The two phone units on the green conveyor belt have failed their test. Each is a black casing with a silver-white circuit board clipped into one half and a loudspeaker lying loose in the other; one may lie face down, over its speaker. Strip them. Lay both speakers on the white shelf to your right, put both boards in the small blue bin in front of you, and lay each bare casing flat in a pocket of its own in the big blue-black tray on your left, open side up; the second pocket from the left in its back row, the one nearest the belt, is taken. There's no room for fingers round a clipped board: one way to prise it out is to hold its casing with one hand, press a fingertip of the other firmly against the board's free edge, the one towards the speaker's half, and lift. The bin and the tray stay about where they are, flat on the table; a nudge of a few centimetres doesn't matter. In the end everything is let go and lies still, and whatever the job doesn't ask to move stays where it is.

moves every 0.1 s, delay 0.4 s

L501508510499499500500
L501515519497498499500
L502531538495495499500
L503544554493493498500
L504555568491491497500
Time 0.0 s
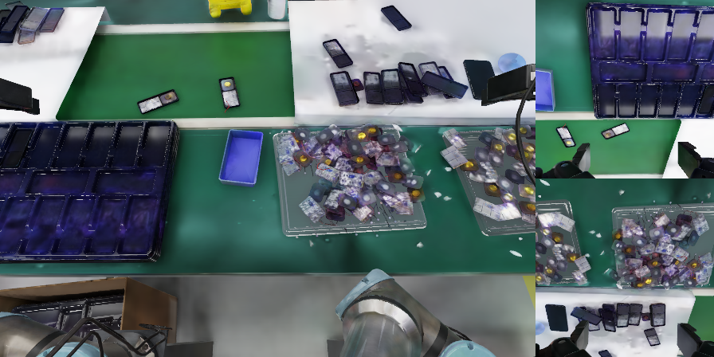C563 R588587326500588548400500501087 L404588323498588547400499496087

L504562577490490497500
L504567582489489497500
L505568585489489497500
L505569587488489497500
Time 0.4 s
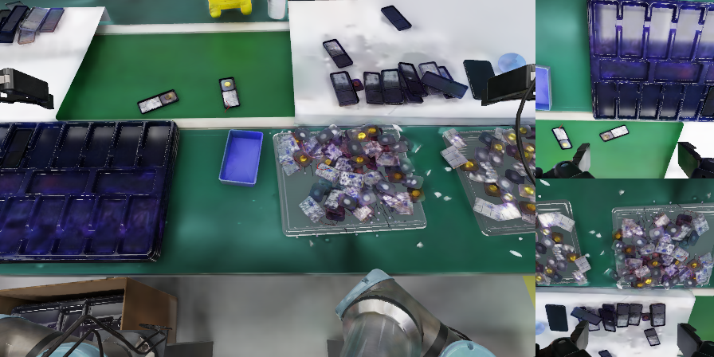C563 R588587326500588548400500501087 L404596333497590543400500492087

L505569587488489496500
L505570587488488496500
L504570587489488496500
L504570587489488497500
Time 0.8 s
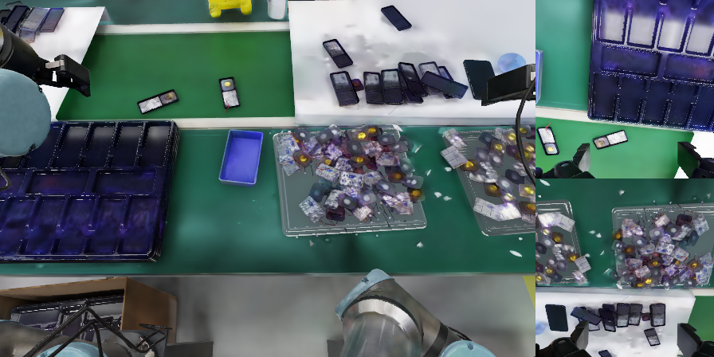C563 R588587326500588548400500501087 L405612353496594534401501483087

L505570588489489497500
L505570588489489497500
L505571588488489497500
L505571587488489497500
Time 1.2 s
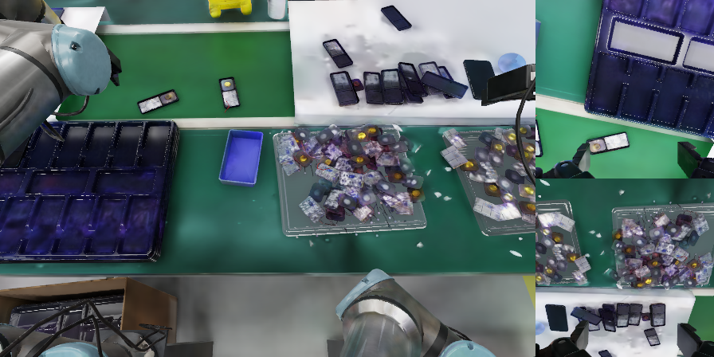C563 R588587326500588548400500501087 L406628374496597523404502474087

L505571587488488496500
L505569583488488496500
L504568579488488496500
L504568567491491497500
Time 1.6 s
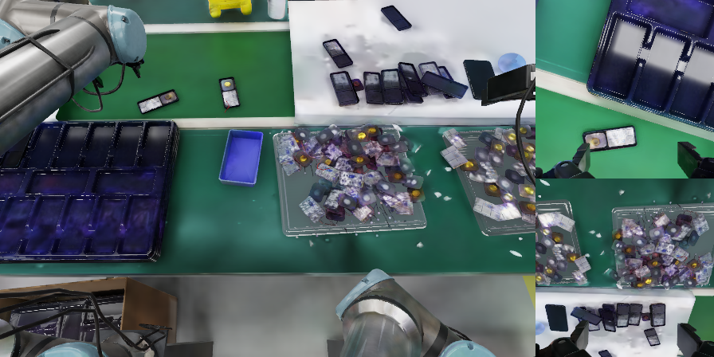C563 R588587326500588548400500501087 L407645395497599514406502465087

L503568556493493498500
L502559538495496499500
L501549523497497500500
L500534513
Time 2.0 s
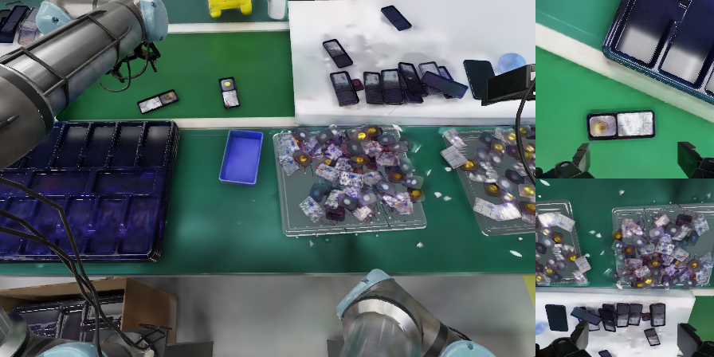C563 R588587326500588548400500501087 L409661415499600504410501456087

L500521506
L499511504
L499505502
L499503502
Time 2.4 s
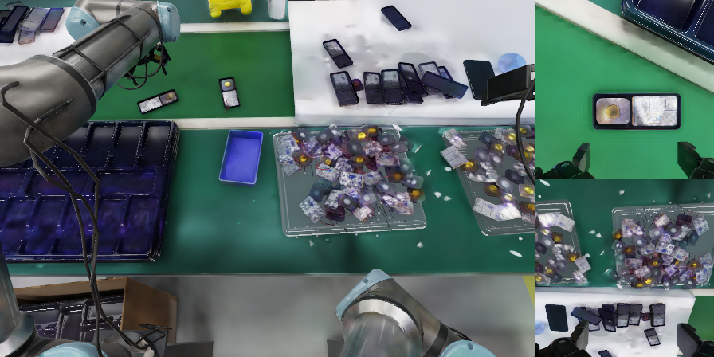C563 R588587326500588548400500501087 L409675423500600500412500453087

L499501501
hold
hold
hold
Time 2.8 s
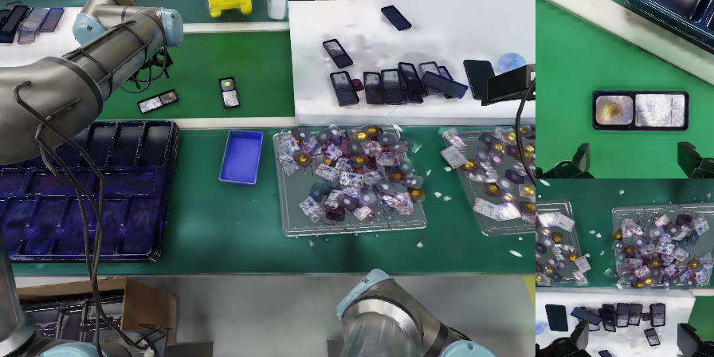C563 R588587326500588548400500501087 L409677424500600499412499452087

hold
L506503497500501499460
L512505493500501499460
L517508490500502499460
L522509487
L522509487500502500460
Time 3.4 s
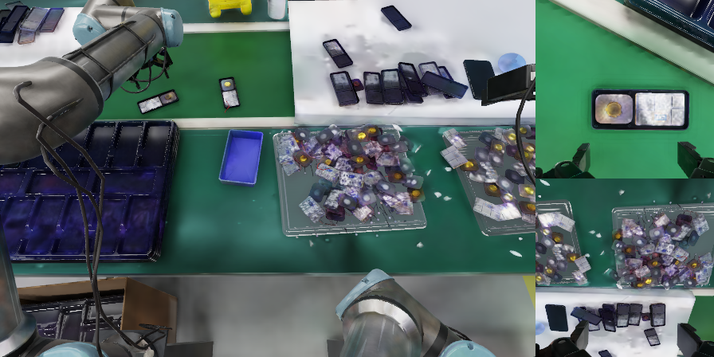C563 R588587326500588548400500501087 L409678424500600500412499452087

L522510488500502500470
L519513489500501500483
L517515490500501500483
L513517493500501500494
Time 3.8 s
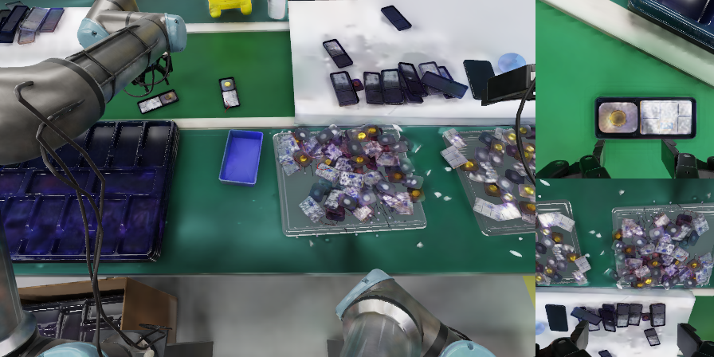C563 R588587326500588548400500501087 L412680422500600499412500453047

L509518495
L506514497
L503511497
L502507498500500500470
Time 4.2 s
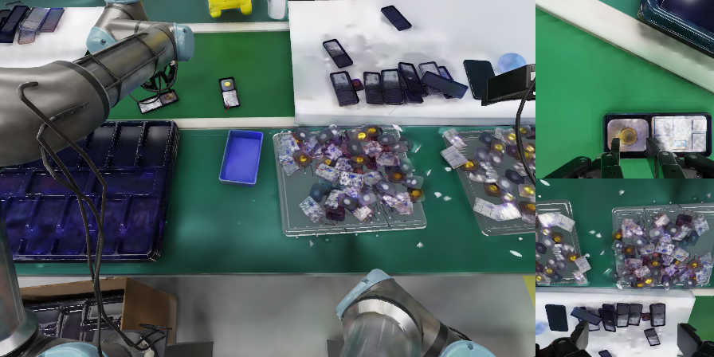C563 R588587326500588548400500501087 L417684420500600499411500454029

L501504498500500500470
L501502498500500500470
L501502498
L501501497499500500482
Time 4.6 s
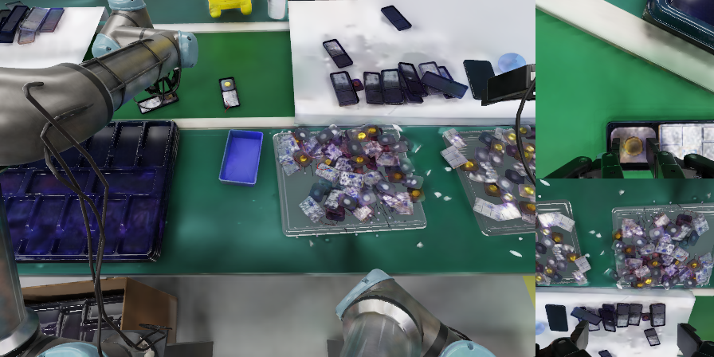C563 R588587326500588548400500501087 L418687419500600500411500454029

L501501497499500500482
L502501497499500500482
L501501497
L501501497
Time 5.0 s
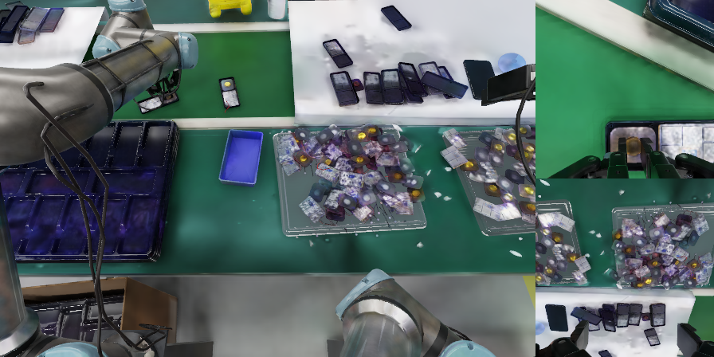C563 R588587326500588548400500501087 L418687419500600500411500454017

L501501497
L501501497
L501501497
L501501497
L501501497
L501501497
L501501497
L501501498
L501501498
L501501498
L501501498
L501501498
L501489498
L501478498
L502455498
L504432500
L515425498501502500490
L526425496
L547440493501506500490
L564455490501508500490
L581470487500510500490
